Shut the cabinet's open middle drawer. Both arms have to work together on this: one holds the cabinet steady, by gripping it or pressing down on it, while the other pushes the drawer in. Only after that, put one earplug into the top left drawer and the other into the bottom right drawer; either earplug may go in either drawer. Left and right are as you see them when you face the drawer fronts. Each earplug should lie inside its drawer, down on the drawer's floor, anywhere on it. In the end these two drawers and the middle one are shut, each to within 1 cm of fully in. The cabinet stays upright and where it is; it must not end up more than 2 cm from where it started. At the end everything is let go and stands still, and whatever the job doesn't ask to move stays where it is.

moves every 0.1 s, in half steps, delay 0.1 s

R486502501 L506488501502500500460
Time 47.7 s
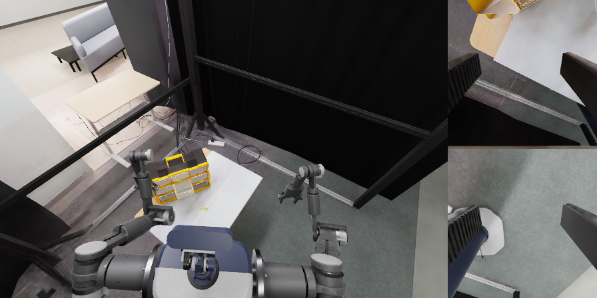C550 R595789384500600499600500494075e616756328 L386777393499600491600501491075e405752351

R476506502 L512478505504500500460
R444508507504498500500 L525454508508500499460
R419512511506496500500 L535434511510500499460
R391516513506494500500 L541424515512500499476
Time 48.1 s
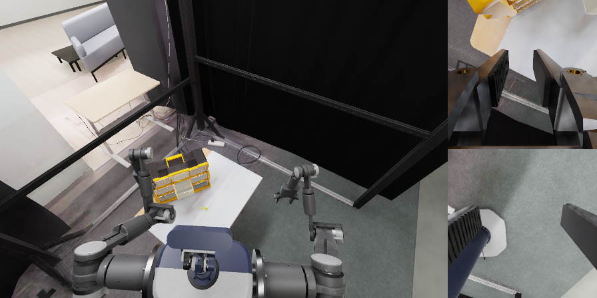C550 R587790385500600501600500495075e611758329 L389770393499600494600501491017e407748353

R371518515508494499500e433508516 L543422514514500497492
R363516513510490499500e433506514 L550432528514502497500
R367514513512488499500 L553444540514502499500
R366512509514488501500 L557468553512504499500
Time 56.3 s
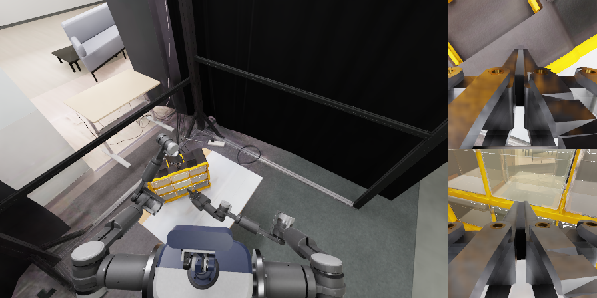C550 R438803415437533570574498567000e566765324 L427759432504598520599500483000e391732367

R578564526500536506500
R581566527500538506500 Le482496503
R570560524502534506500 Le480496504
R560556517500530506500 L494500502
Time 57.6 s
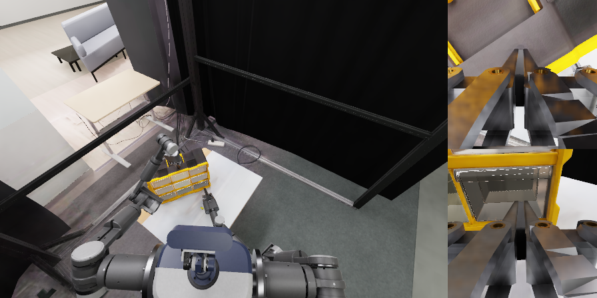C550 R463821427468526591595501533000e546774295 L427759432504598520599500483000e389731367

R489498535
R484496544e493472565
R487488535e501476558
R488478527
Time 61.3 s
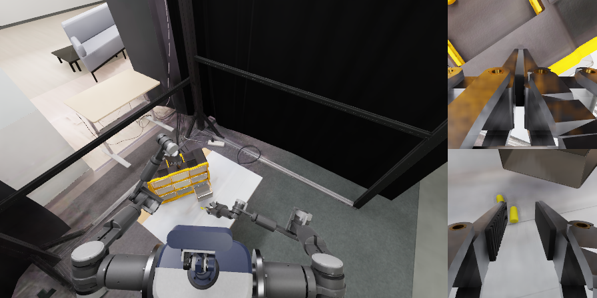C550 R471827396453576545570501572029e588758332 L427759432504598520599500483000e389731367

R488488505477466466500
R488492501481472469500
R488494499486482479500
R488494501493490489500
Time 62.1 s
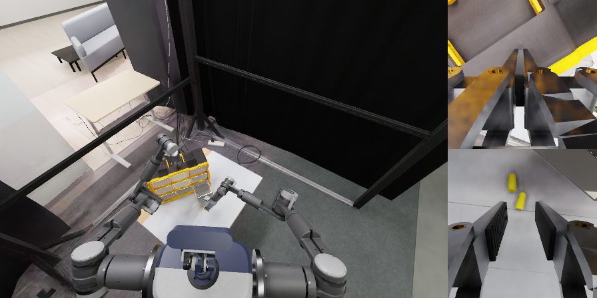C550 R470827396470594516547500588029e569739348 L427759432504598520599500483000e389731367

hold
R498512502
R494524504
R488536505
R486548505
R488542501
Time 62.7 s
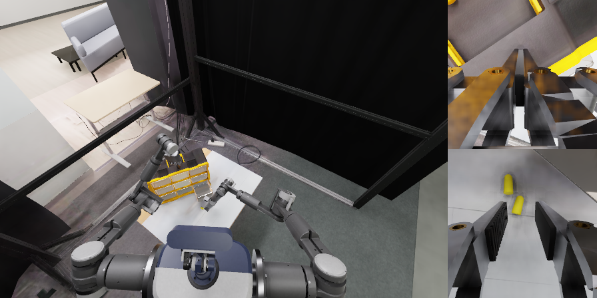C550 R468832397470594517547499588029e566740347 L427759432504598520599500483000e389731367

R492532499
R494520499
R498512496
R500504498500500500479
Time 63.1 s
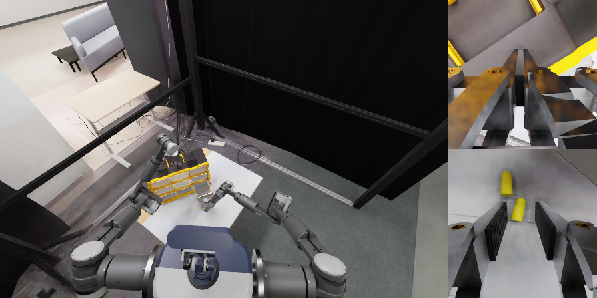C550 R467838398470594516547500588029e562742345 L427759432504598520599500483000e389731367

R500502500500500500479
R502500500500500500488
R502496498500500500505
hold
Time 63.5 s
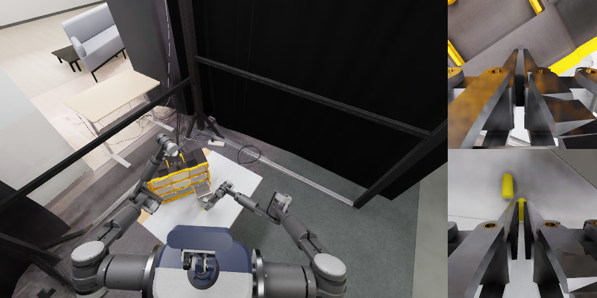C550 R466837398470594516547500588005e562742345 L427759432504598520599500483000e389731367

hold
R504490500
R506478498
R515458507
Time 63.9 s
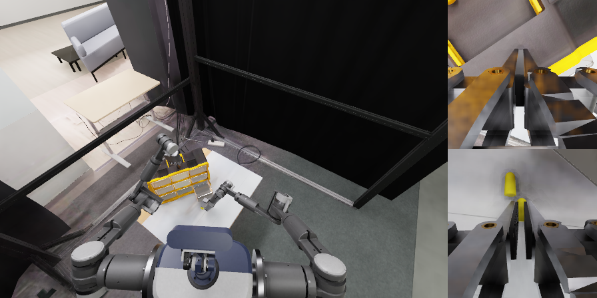C550 R467835397470594516547500588005e564742346 L427759432504598520599500483000e389731367

R524442518
R522456522
R516472519e512496505
R509486509e504502500
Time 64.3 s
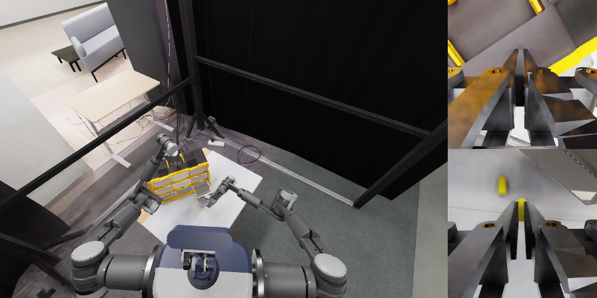C550 R470827400470594516547500588005e568739348 L427759432504598520599500483000e389731367

R502496502
hold
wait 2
R502490498500502500500
R504478496500504500500
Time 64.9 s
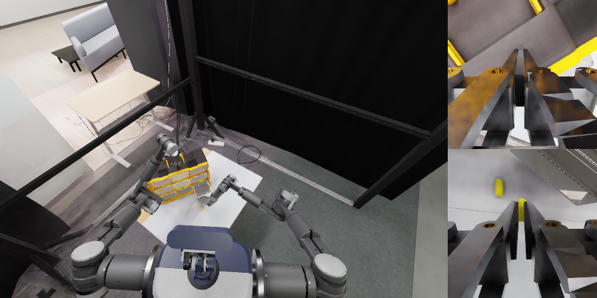C550 R471825400470594516547500588005e569739349 L427759432504598520599500483000e389731367

R508452495500508500500
R512430497500514500500
R507428513502520500500
R502432526502522500500
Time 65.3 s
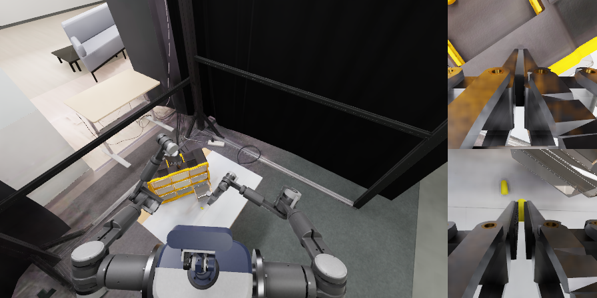C550 R473815399472594518555501583005e571736350 L427759432504598520599500483000e389731367

R490450547500526500500
R481466566500530502500
R476482568500528502500
R473496566500524500500
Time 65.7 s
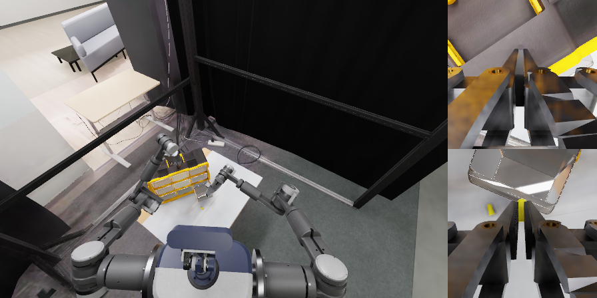C550 R471806412476594524573501568005e563729353 L427759432504598520599500483000e389731367

R478500544500516500500
R484498523500510500500
R493498511
hold
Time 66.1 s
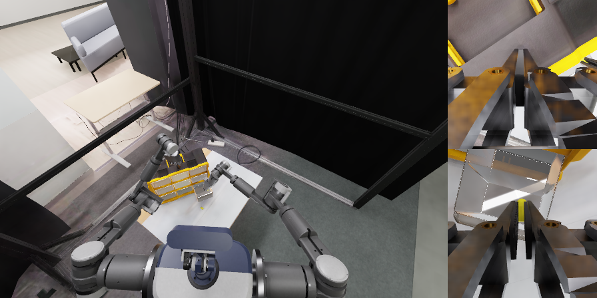C550 R469806419479594527579500562005e555726353 L427759432504598520599500483000e389731367

hold
hold
R498514504
R494526504
R492544505
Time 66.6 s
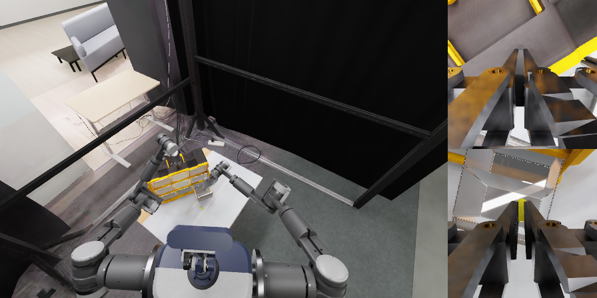C550 R468807420479594527579500561005e554725352 L427759432504598520599500483000e389731367

R491556509
R490562505
R490560505
R492548503
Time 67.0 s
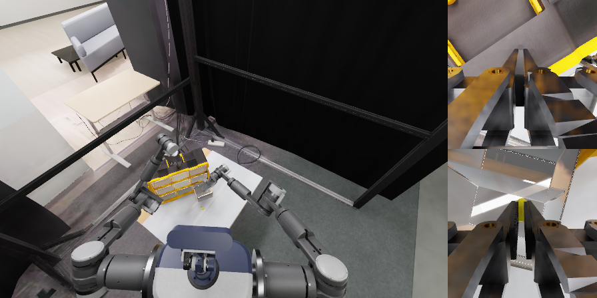C550 R466819423479594528579500561005e548727350 L427759432504598520599500483000e389731367

R492536501
R496518498500500500516
R496506494498500500516
R498500498500498500511
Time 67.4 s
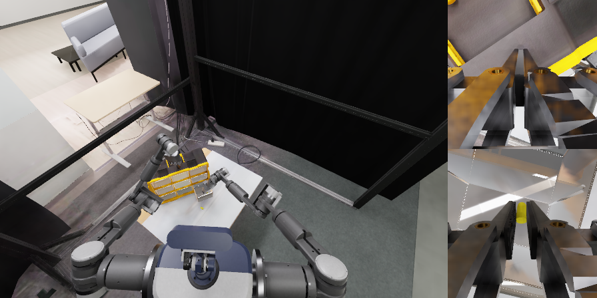C550 R466825424479594528579500561015e543727347 L427759432504598520599500483000e389731367

hold
hold
hold
hold
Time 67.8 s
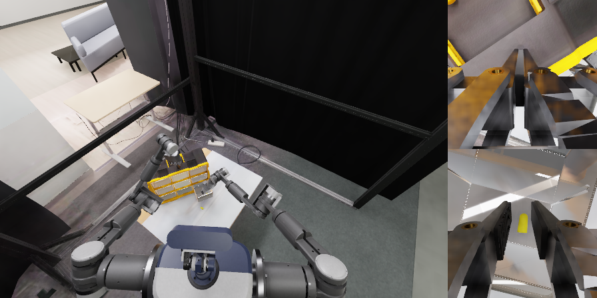C550 R465825423479594527579500561020e543728347 L427759432504598520599500483000e389731367

R502486498
R504472496
R509442493
R513416489
R513418491
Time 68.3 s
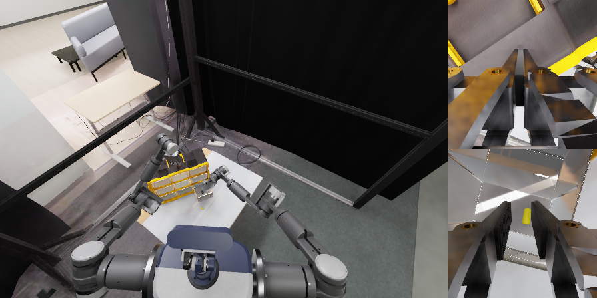C550 R466816420479594526579501562020e548729349 L427759432504598520599500483000e389731367

R511430491
R506458473506498503479
R500480456509498507479
R502502430513494509490e569566480
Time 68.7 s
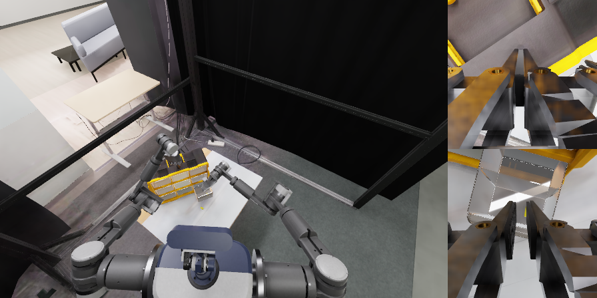C550 R467803416476593529578500562005e558730351 L427759432504598520599500483000e389731367

R501508414515492513500e574576472
R502528426515492515500
R504542452517492515500
R508568471519492516500
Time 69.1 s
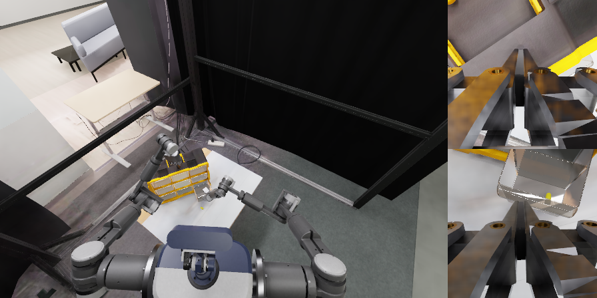C550 R466805401466586539575500566000e572744345 L427759432504598520599500483000e389731367

R509586487522490520500
R511582491518492519500
R514572495513494515500
R499546516509496507500
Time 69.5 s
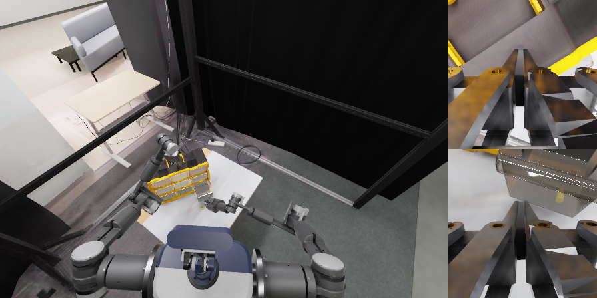C550 R466819400450572549570500571000e585756336 L427759432504598520599500483000e389731367

R493528537
R479508558
R472498569
R470494571e450480520
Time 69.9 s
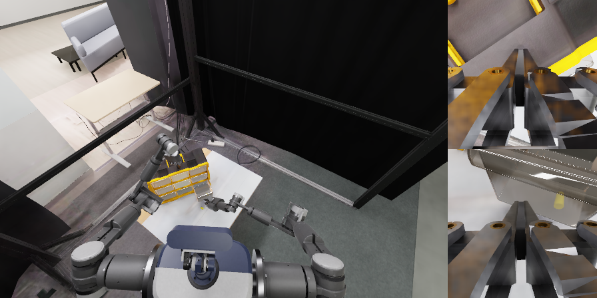C550 R464825408449570550569500572000e582756336 L427759432504598520599500483000e389731367

R470496571e447480518
R470498571
R470496571
R475494556
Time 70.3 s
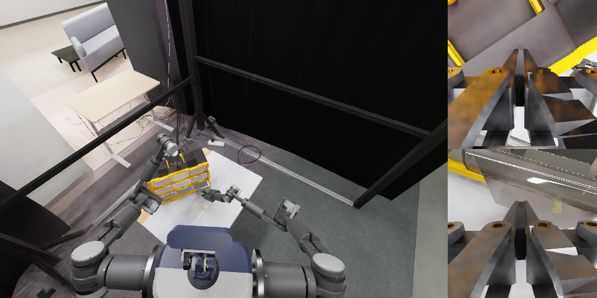C550 R457825425449570550569499572000e570750340 L427759432504598520599500483000e389731367

R481496542
R488498527
R491498517
R495498508
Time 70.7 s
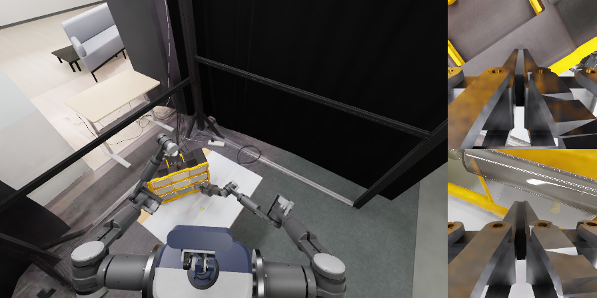C550 R454825432449570550570500572000e563746342 L427759432504598520599500483000e389731367

hold
hold
hold
R505500488
R510500475
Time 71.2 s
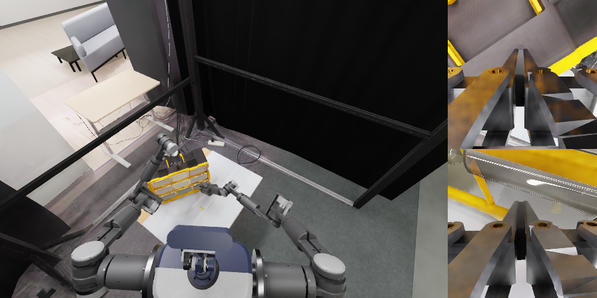C550 R454824432449570550570500572000e563746342 L427759432504598520599500483000e389731367

R516496456502498502500
R521496440
R504486450504500504500
R479470466507500507500
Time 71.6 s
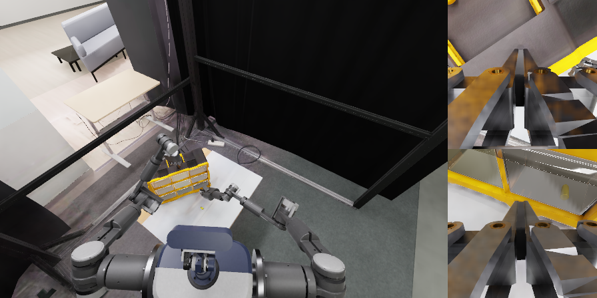C550 R456821422448568552570500571000e571751340 L427759432504598520599500483000e389731367

R451448470511498513500
R431430472518498519500
R421424468518496521500
R415420467518496521500
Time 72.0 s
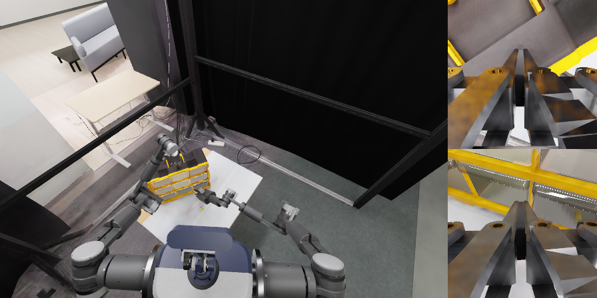C550 R443808417439555558569499573000e569756335 L427759432504598520599500483000e389731367

R415416467518498521500e452534454
R413416463516498521500e448532450
R415418465516498521500
R415418467516498521500
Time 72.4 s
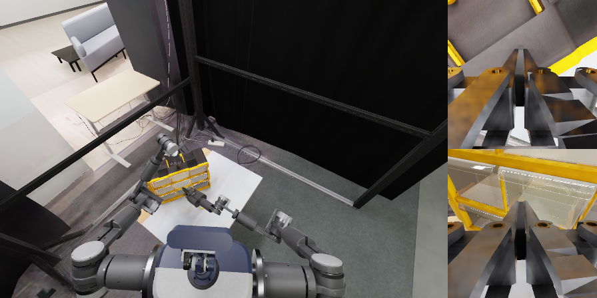C550 R428792411433539563568499574000e561761327 L427759432504598520599500483000e389731367

R421426468514498521500
R429434472514498519500
R452458480507500511500
R471476486502500506500
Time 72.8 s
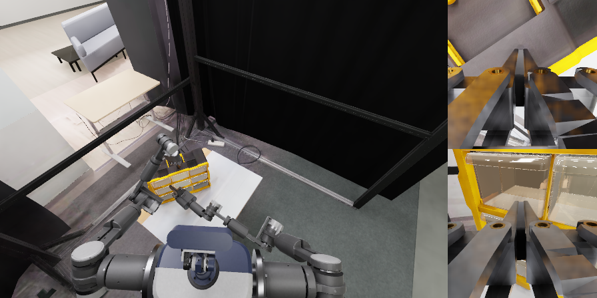C550 R412776406427521565567499574000e550764319 L427759432504598520599500483000e389731367

R485488493
R496498498
hold
hold
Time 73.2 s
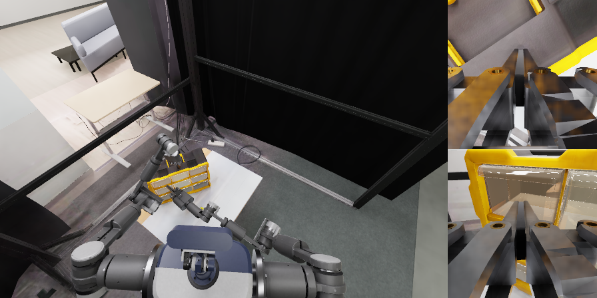C550 R410774405427519566567499574000e547764317 L427759432504598520599500483000e389731367

hold
R497500510
R492500521
R489498533
R485496539
R487490533
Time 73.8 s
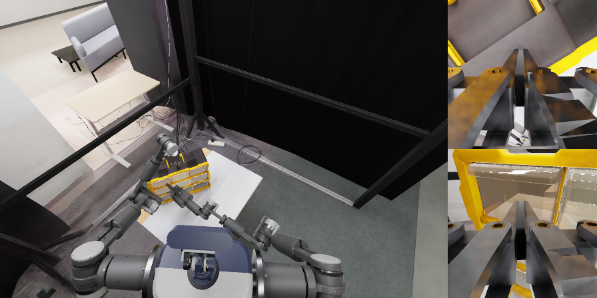C550 R408775410427520566567499574000e545761320 L427759432504598520599500483000e389731367

R490484523
R495482512
R498482504
R505488488
